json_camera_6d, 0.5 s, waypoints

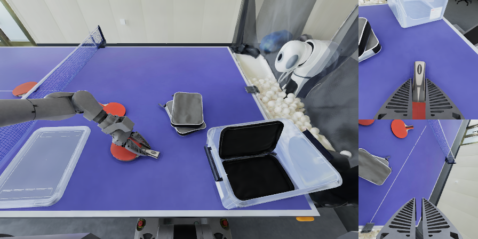R 87 -438 477, -29 1 96, -43 -89 -12, 14. L -159 149 695, 62 64 46, -26 72 -65, 31. Base. Head 0 48. Camera 650, 0 -66 -75
{"right": {"position": [0.087, -0.438, 0.477], "rotation": [-0.853, 0.451, -0.263, -0.435, -0.892, -0.121], "gripper": 0.014}, "left": {"position": [-0.159, 0.149, 0.695], "rotation": [0.744, -0.278, -0.608, -0.259, 0.718, -0.646], "gripper": 0.031}, "base": [0.000, 0.000, 0.000], "head": [-0.001, 0.845]}

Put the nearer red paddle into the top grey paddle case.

{"right": {"position": [0.087, -0.439, 0.477], "rotation": [-0.853, 0.452, -0.262, -0.436, -0.892, -0.120], "gripper": 0.014}, "left": {"position": [-0.063, 0.087, 0.585], "rotation": [0.744, -0.350, -0.569, -0.164, 0.730, -0.663], "gripper": 0.000}, "base": [0.000, 0.000, 0.000], "head": [-0.001, 0.843]}
